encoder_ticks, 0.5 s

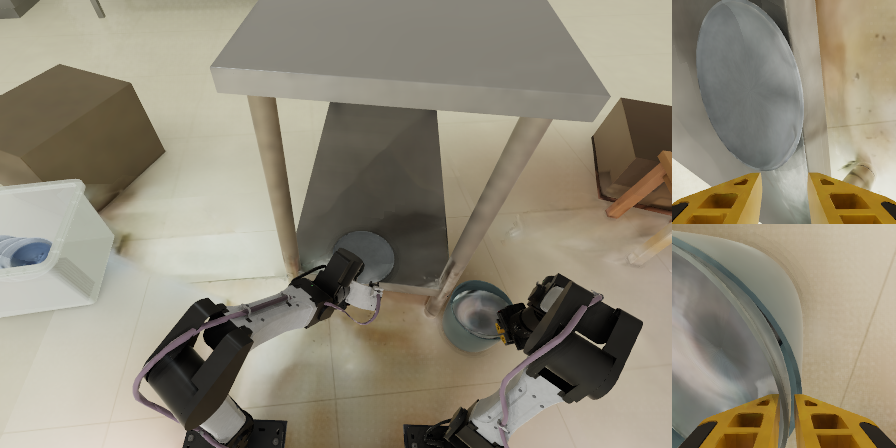R joints -39 108 55 -34 -7 37, 258 -411 167, 14 6 -99, -96 -24 -15, 6. L joints -38 93 50 -6 -9 73, 341 0 274, 62 -26 -74, -72 21 -67, 22. Camera -75 19 1036, 62 2 -79, 3 -100 0
1605,3275,2676,1667,1972,2470,6,1615,3107,2617,1978,1940,2881,22

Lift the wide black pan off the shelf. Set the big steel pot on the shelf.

1602,3270,2667,1675,1968,2468,16,1615,3107,2617,1978,1940,2881,22
